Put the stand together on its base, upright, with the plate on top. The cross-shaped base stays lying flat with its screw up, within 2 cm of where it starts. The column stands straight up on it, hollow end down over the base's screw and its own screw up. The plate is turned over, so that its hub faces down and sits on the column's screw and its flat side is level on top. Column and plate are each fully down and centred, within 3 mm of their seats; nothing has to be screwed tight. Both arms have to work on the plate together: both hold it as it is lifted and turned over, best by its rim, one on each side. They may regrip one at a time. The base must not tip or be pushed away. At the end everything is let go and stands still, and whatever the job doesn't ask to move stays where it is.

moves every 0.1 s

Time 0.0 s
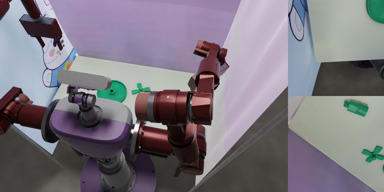C557 R566700401503596529414517452093e521591307 L380684449503600501597498476092e376590359

R500501501500501501500e501500502
R500505505499504502500e504498509 L502502499
R498510508498508504500e506497518 L502502499
R496515511497512507500e508496526
R495520514496516509500e511497534
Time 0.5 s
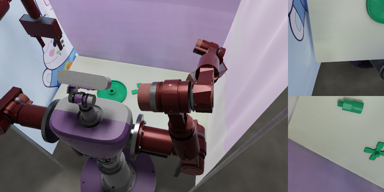C557 R563705403499597524407507465093e523590316 L380684449503600501597498476092e376590359

R494525515494519510500e513498541
R493531515493522511500e515500547
R492536516492525512500e516503551
R491539516490527512500e517507555
R491542515489529511500e518511557
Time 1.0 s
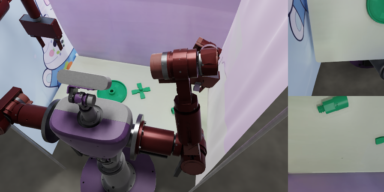C557 R558722411486598512402484513093e530591341 L380684449503600501597498476092e376590359

R491546513488530511500e518515558
R492548510487531510500e518520557
R493549508486531509500e518523555
R493549506486530508500e517527552
R493549503486529506500e516529549
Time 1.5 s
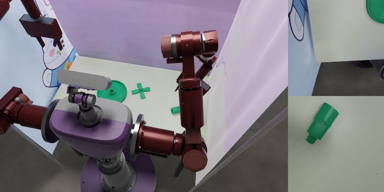C557 R552747415472596500432480570093e539603369 L380684449503600501597498476092e376590359

R494548500486527505500e515530544
R495545499486525504500e514531540
R496541497487523503500e512530534
R497535496490519502500e510526527
R498529496492515501500e508522521
